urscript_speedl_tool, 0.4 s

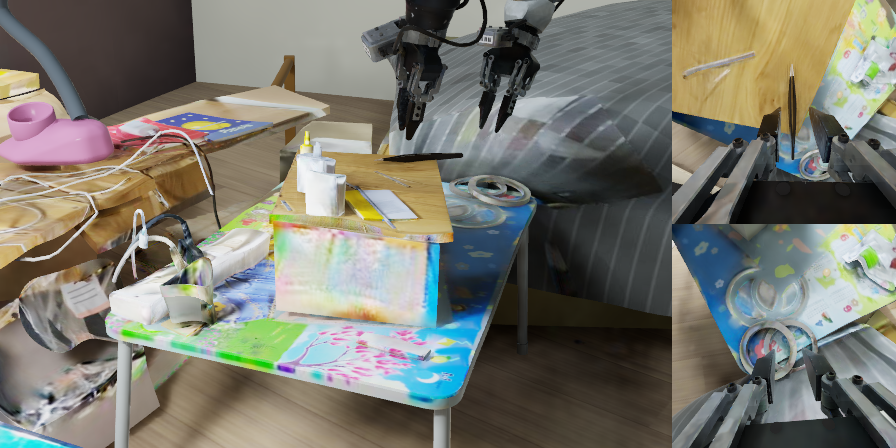R 249 344 1247, -30 91 -29, -68 0 73, 29. L 98 298 1059, -13 98 17, -26 -20 94, 28. Camera 457, 0 38 92, 100 -1 0

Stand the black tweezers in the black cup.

speedl(in_tool([0.000, 0.000, 0.000, 0.00, 0.00, 0.00]), a=5) # right
rq_move(180) # right
speedl(in_tool([0.005, 0.007, 0.077, -0.02, -0.02, 0.13]), a=5) # left
rq_move(202) # left
